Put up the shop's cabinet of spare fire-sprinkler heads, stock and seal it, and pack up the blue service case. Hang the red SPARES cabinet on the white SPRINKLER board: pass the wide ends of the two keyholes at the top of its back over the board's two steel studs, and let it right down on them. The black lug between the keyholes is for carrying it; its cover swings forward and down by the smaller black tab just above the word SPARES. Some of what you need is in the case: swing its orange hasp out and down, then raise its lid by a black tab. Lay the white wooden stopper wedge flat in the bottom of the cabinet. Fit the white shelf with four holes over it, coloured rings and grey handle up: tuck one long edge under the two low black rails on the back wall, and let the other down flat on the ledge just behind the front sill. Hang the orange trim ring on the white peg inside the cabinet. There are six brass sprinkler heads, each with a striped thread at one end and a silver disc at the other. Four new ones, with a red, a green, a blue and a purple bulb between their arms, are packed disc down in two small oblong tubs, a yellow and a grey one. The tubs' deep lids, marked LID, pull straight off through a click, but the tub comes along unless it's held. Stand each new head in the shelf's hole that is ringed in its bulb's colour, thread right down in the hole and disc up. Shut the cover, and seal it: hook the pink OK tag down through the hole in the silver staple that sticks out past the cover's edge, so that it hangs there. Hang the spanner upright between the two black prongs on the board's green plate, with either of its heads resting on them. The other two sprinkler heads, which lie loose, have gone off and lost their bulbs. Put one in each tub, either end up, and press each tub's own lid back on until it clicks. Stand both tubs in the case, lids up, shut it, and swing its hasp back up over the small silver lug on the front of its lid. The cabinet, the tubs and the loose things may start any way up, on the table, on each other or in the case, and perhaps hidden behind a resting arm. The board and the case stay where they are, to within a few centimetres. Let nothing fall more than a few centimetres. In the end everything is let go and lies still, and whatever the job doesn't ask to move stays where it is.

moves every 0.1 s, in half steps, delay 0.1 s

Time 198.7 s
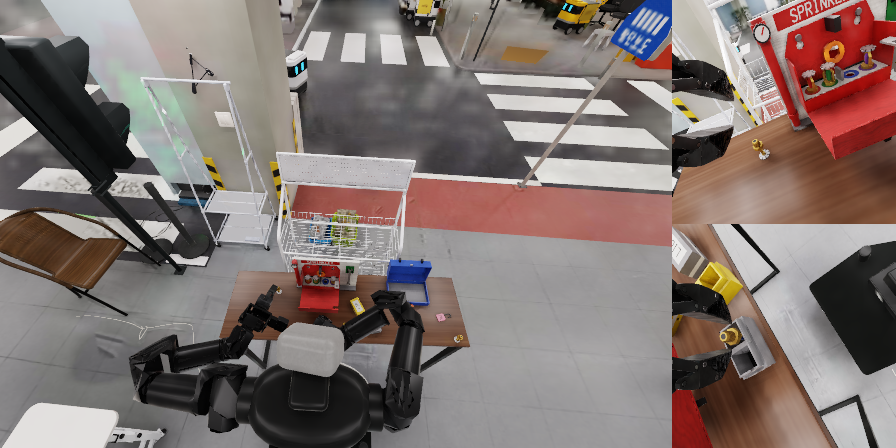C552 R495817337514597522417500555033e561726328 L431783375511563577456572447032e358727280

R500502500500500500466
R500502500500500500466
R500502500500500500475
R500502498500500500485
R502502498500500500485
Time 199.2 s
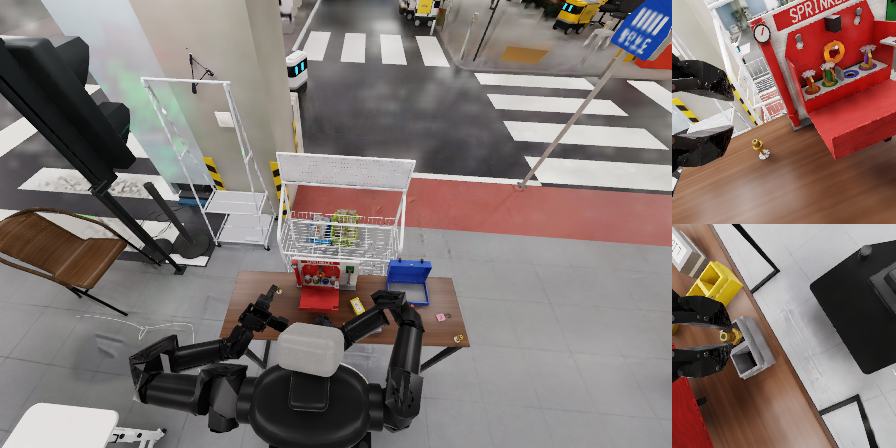C552 R495816337514597522417499555016e561726328 L431783375511563577456572447032e358727280

R502502498500500500485
R502484498
R502466498
R500450502
R497446507
R497448505
R497450505
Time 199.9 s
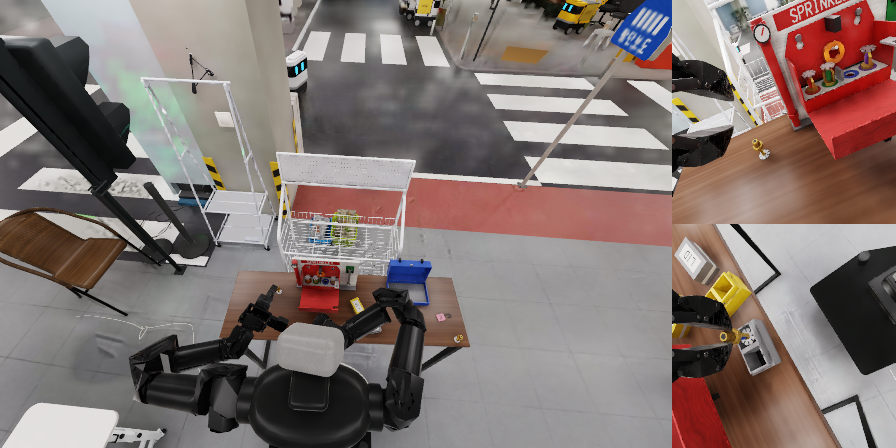C552 R496808337515597521417500555016e562722329 L431783375511563577456572447032e358727280

R497466505e497468507
R497484505e497478505
R497492505
hold
R498496502
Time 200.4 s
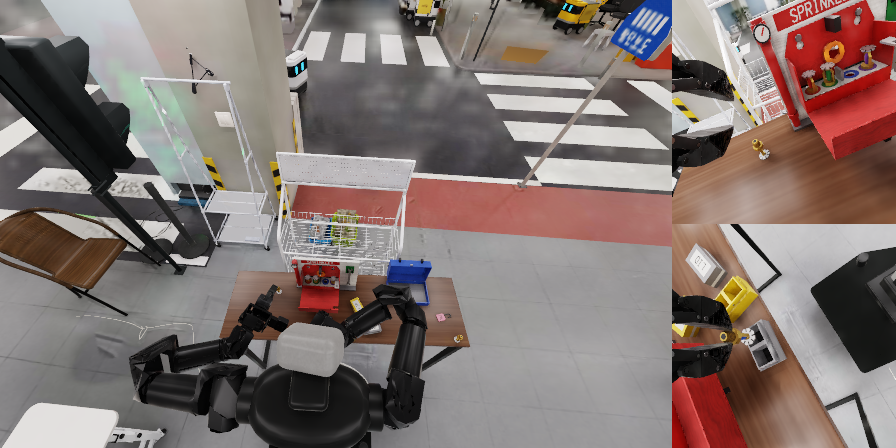C552 R495803337514597522417500555016e563717329 L431783375511563577456572447032e359727280

R498496502
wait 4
R501472516499504513490 L519492510508502488514
R502446530497506523490 L536484523516502478514
R505414552496512538490 L552476534522502467512
R504396560493516546490 L564472542526502458505
R507384570496518548490 L569470539531502455500
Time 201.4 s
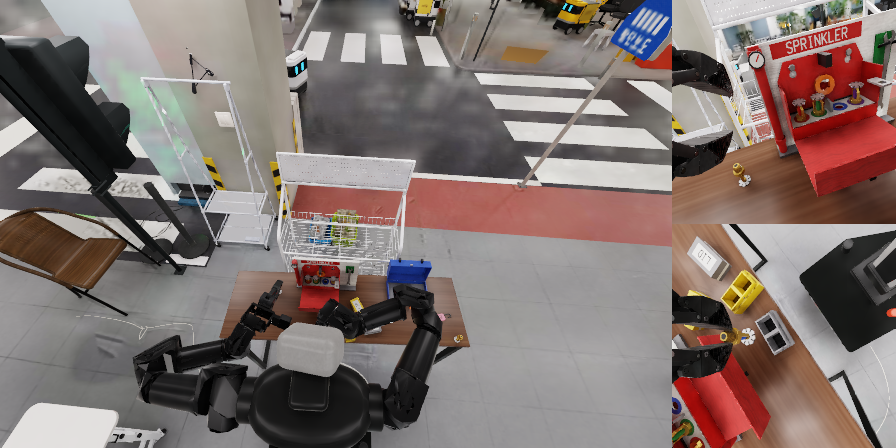C552 R496791344497598518421486560016e577715323 L440778380524550584470586458045e360731280

R505382571496518548490 L570474530531502453500
R507388570496518548490 L569490508529502453500
R508394570497516546490 L566498492531502453500
R510416555497514535490 L568512475529502451500
R507436543498512527490 L564512474529502453500
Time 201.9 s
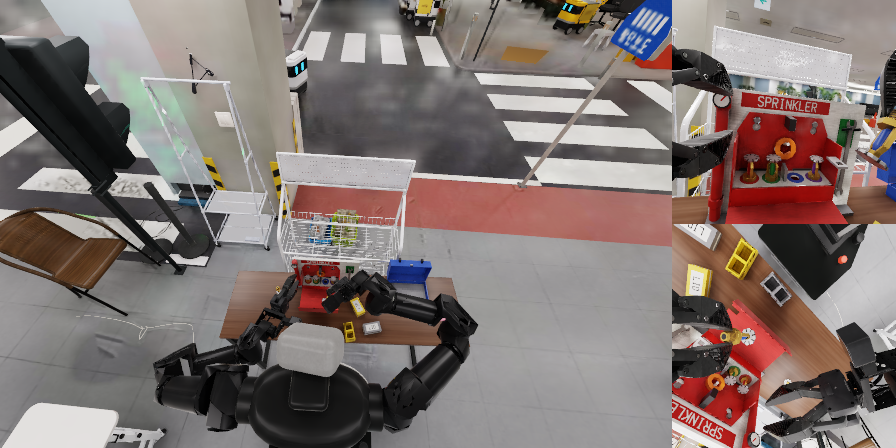C552 R496764359460590516440461570016e597714309 L459771384540507592511599487045e369748278

R505468522499506515490 L565512468529502453500
R504490511 L564516462529502453500
L565518437529504453500
L562518417529504453500
L557520412524504458500
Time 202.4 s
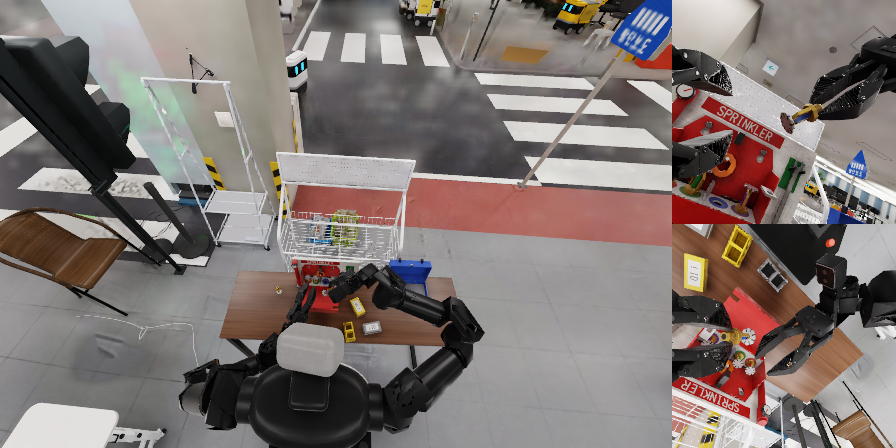C552 R497757363453587517447457573016e599714306 L476770373535462586553583514045e386767273

L555518419523502463500
L542514436519502472500
L534514450514502479500
L515508474506500491500
L509506492e512506489
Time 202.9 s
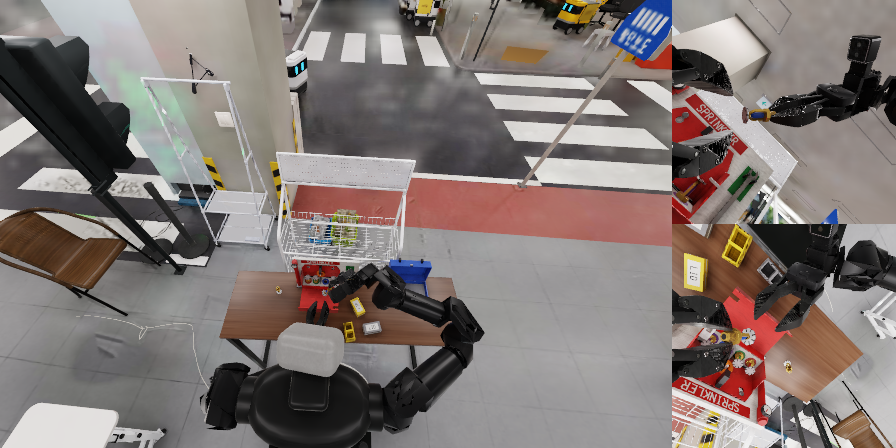C552 R497758363453586517447456573016e599714306 L487772356523440577574562526045e402776269

hold
hold
hold
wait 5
L505486513502502502500
L508474529
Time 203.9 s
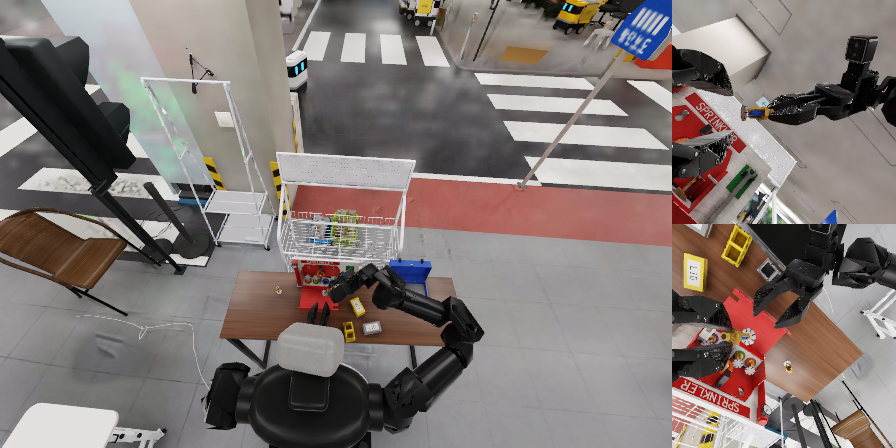C552 R497758363453586517447456573016e599714306 L488772356523440577574562526045e404777269

L507466535
L507468533
L508474527
L505476523502500500500
L501486514
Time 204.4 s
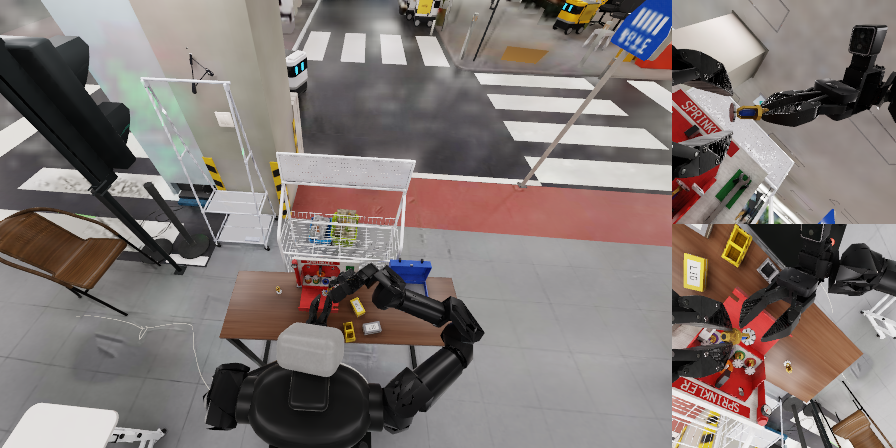C552 R497758363453586517447456573016e599714306 L490766363524440576574562526045e404777272

L499492506
hold
hold
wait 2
L498498502500500500460
L500498500500500500460
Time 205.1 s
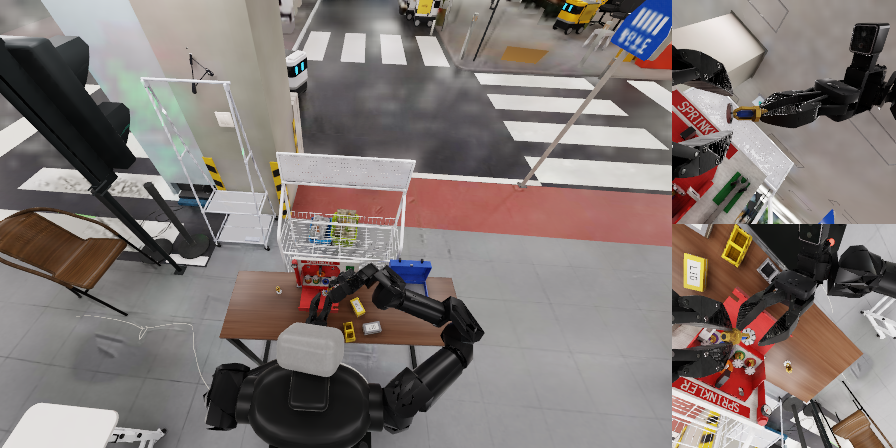C552 R497758363453586517447456573016e599714306 L490765364524439576574562526041e404777273

L500500500500500500463
L500500500500500500474
L500500500500500502474
L500500500500500502474
hold
hold
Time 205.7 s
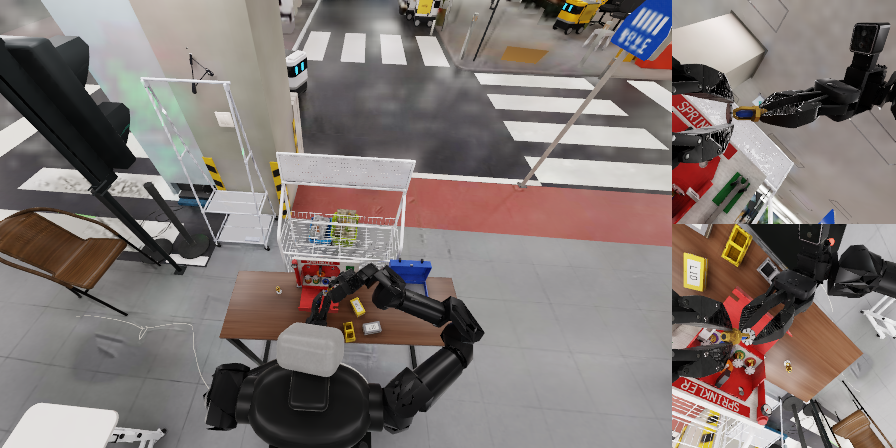C552 R497757363453586517447456573016e599714306 L490765364525439576574562526027e404777273

hold
hold
R500502498500500500514
R500500498500500500514
R500500500500500500512
R500500500500500500506
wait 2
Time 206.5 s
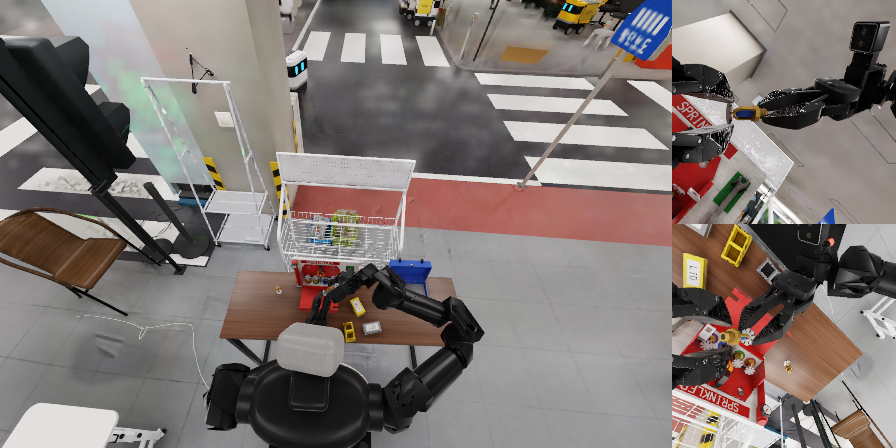C552 R497757363453586517447456573028e599714306 L490765364525439576574562526027e404777273

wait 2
R513478495
R527458492
R554474495501506504500
R572508493500514508500
R586542492498518509500 L497502478499498513490
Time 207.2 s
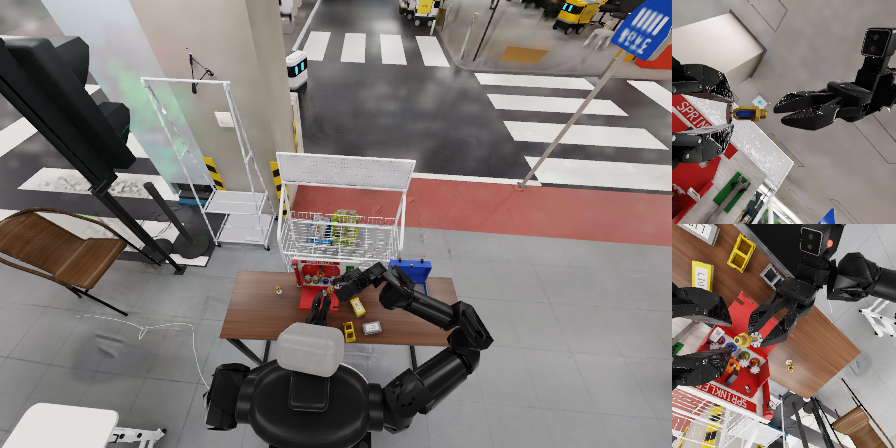C552 R504753362451585518450455574028e604712300 L490765364525439576574562526027e403776272

R586556490498518509500 L497506458498496527490
R574552491498516509500 L496512442496494542490
R557544490497514507500 L496514440495494552490
R529526492496508503500 L493518469493494557490
R509512494 L498518498493492557490
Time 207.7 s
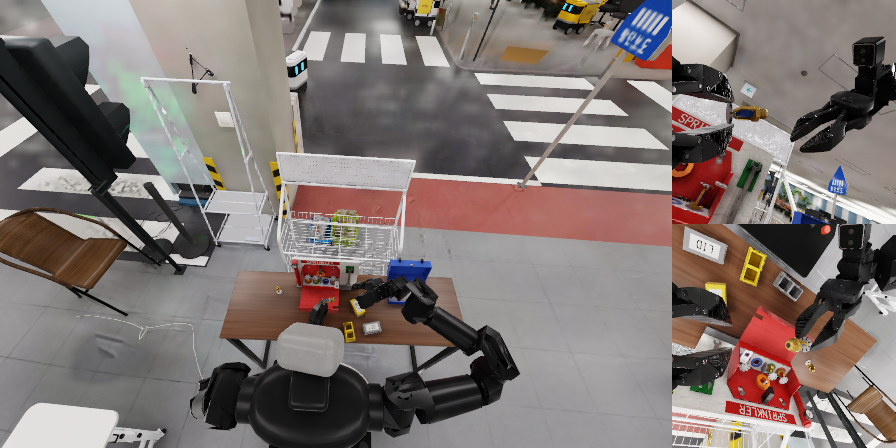C552 R522763361448582525464453581028e613711281 L490768354541453578546584527027e393772266

L498516519496492558490
L499514523496492558490
L498514527498492560490
L499516525496492558490
L498518527496492558490e484486522
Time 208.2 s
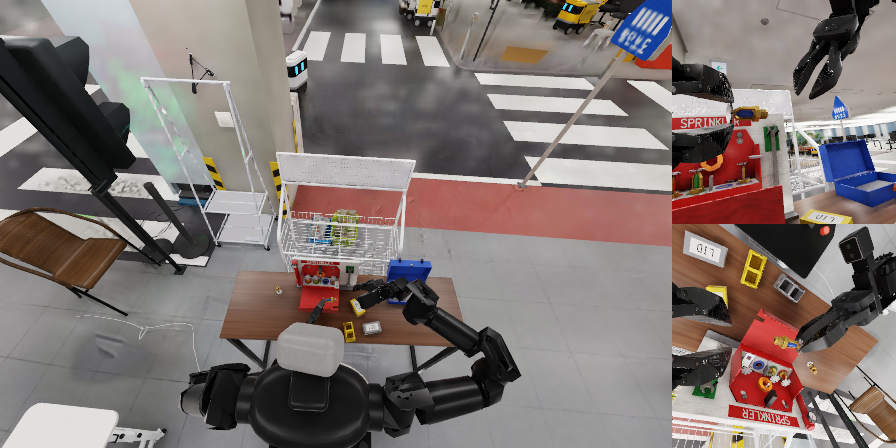C552 R522764360448582525465453581028e614711280 L490773359553483583493597524027e385766270

L498514527498494560490e488486521
L496516529498492560490
L496512531498492560490
L500512529496494558490
L498508531498494558490
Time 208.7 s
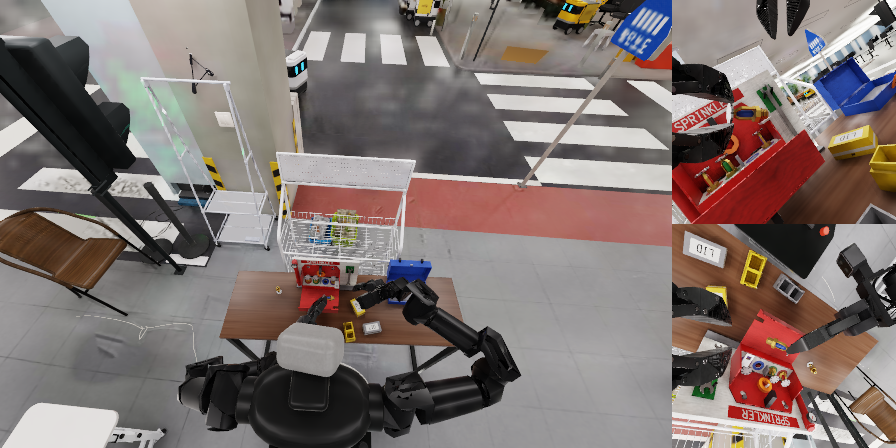C552 R522764360448582524464454581028e614711280 L489780365548517586441579518027e383763278

L498506531500492559490
L502506530500492559490
L504504538498494558490
L506506546498496558490
L507502570499494555490e565498578
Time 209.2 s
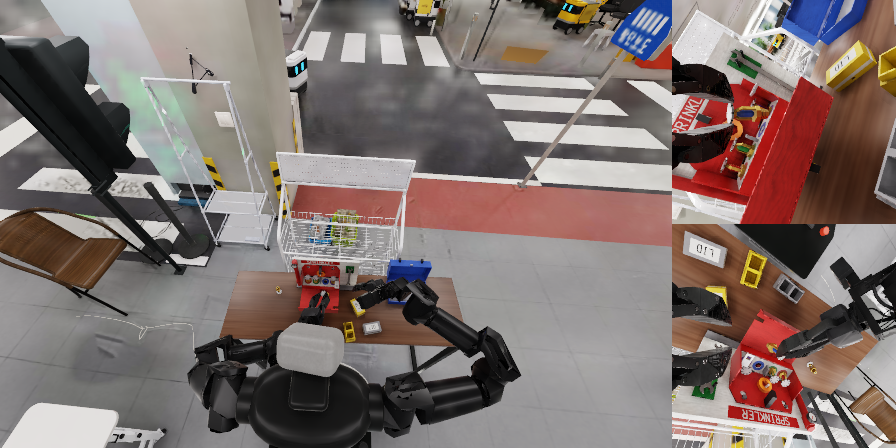C552 R522764360448582524464454581028e614711280 L488785373526541587407536510027e389762293

L506502589500494551490e576494580
L504496585500494539490
L501498571500494531490
L502496538501498514490
L501498514
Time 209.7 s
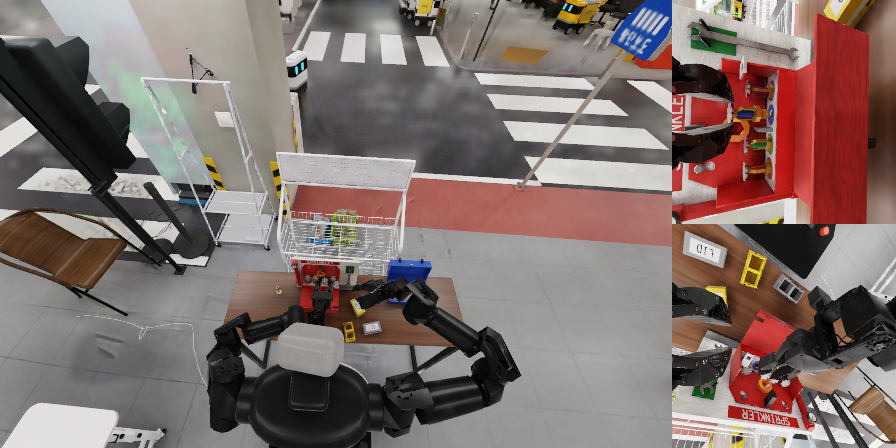C552 R522764360448582524464454581028e614711280 L490786390506548588400501506027e403760309

hold
hold
hold
L499510504502498500490
L499516506504498499490
L502516502
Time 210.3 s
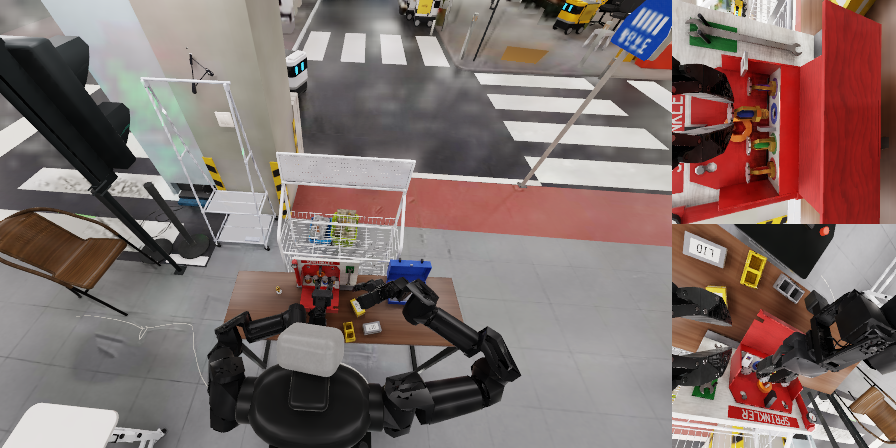C552 R522764360448582524464454581028e614711280 L489787391505546588400500506027e404760310

L504508497
hold
L502506500
L502510502
L502514502
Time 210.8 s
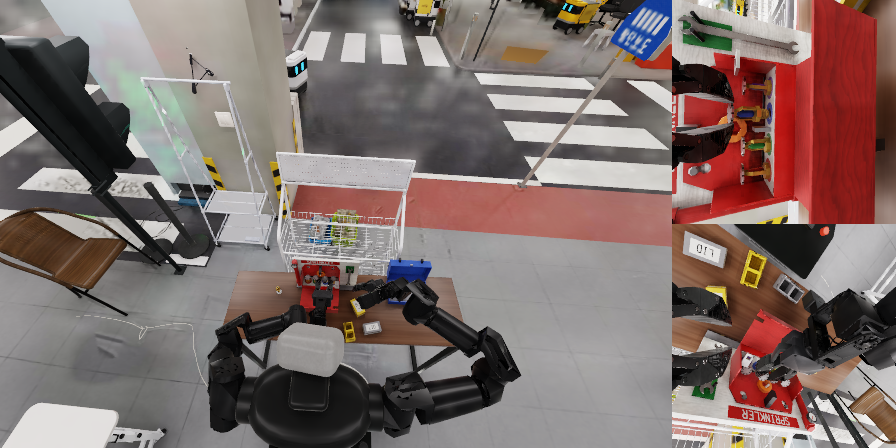C552 R522764360448582524464454581028e614711280 L489789392505546589400500506027e404760310

L502512502
L502514500
L502518500
L502518500
L502510500
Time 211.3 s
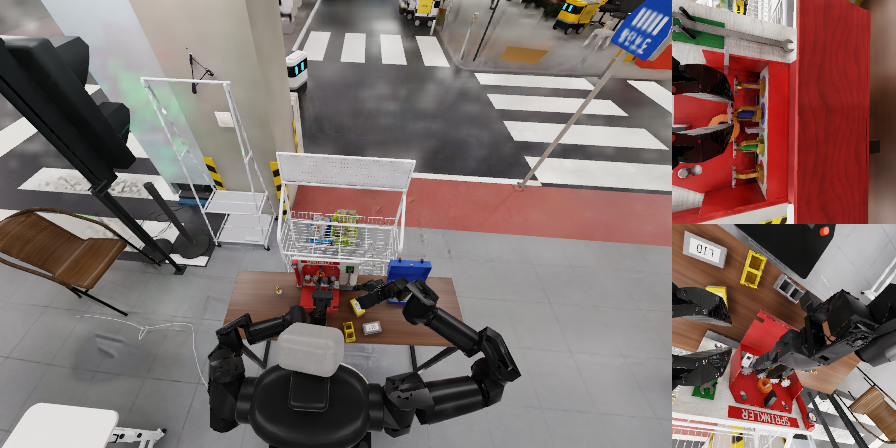C552 R522764360448582524464454581028e614711280 L490792393505546589400500506027e404761309

L502504500
L502502498
hold
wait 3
R485514499500510510471 L502502500500500500514
R471528496500522518471 L502502500500500500505
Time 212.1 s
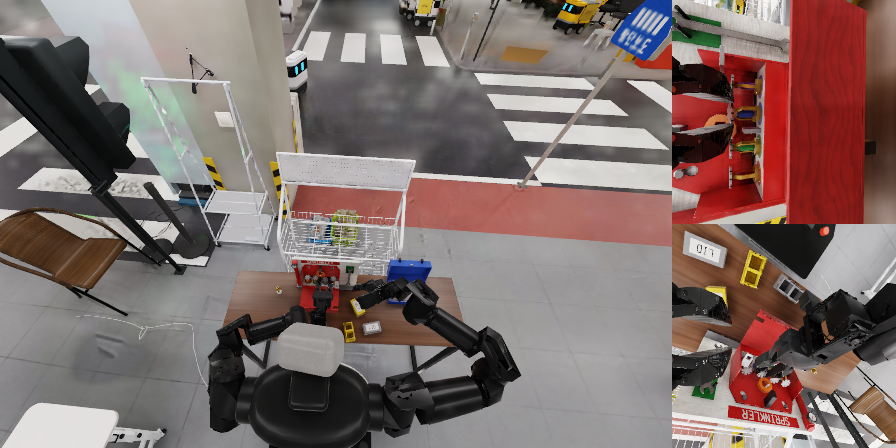C552 R522764360448582524464454581028e614711280 L490792393505546589400500506027e405761309

R456550487498534527479
R445560483499540533500
R440570476497542535500 L495484477
R438570476496544538500 L492468451498500500500
R433570475496546540500 L463452459481498498500
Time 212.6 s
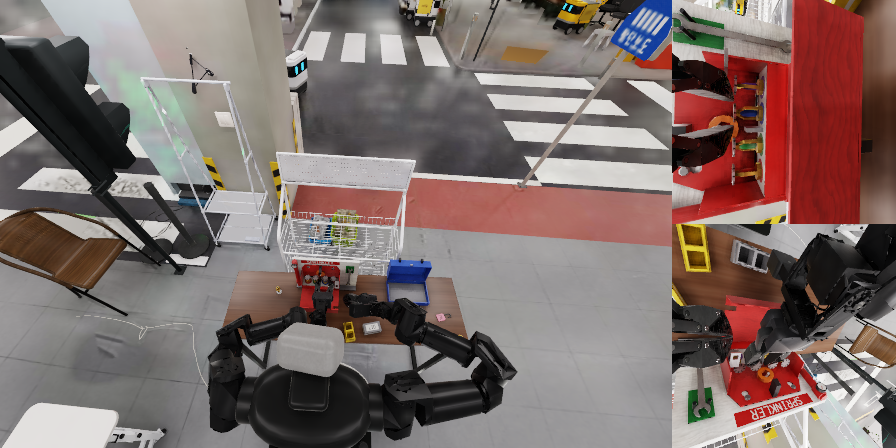C552 R509776360439564546510448585000e613717277 L489791390504546589400500505032e403760309

R434570477496546540500 L435440483467496497500
R433558475496544538500 L403414516463490498500
R436544477496544540500 L392412523456488497500
R434534479496546540500e442620486 L378436530452486496500
R436536479494546540500e427628472 L372464531448486497500
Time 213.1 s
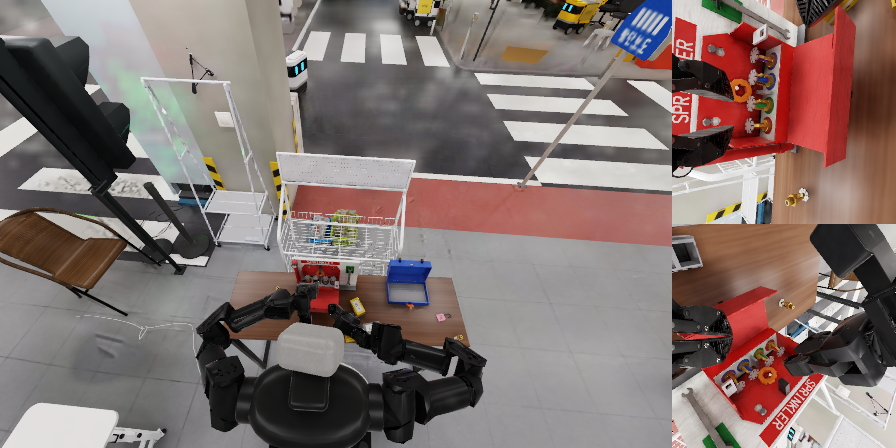C552 R494788357445543572560461570000e605739279 L470779385502576565400503499032e393748314

R435560481496546542500 L367492528447486499500
R437590483496546540500 L371504527449486499500
R442612475493542536500 L388548523455486499500e476440513
R446606479494540532500 L406586520463488500500e490460512
R462590483495532524500 L414608510464492502500
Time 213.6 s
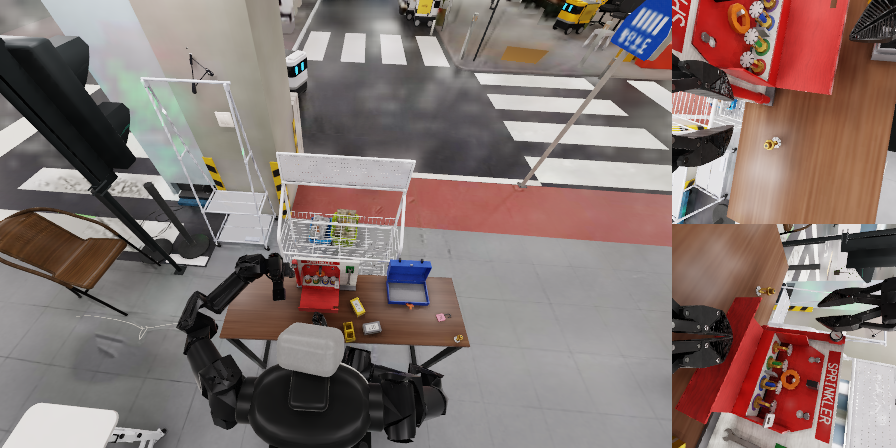C552 R478804354465527590592490538000e582767270 L442783389501597525401504488032e385733319

R471570488496524519500 L422608508465492499500
R489538496500514508500e451522471 L440588508473492499500
R498516498e482508483 L450568506478492501500
R507504503 L475532505488496501500
R505500503 L489508504
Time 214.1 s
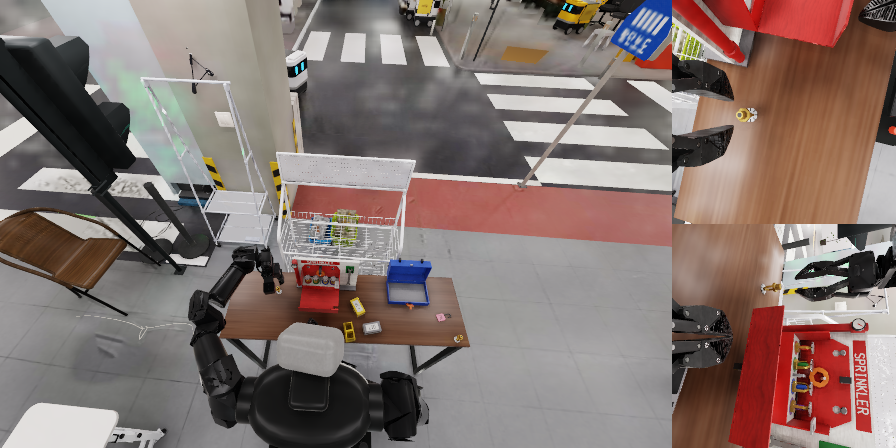C552 R473815351475525594597500525000e566776262 L427806390500600500402500483032e391732323

R505500503 L498496502
R503500504
hold
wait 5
R496504521
R492510540
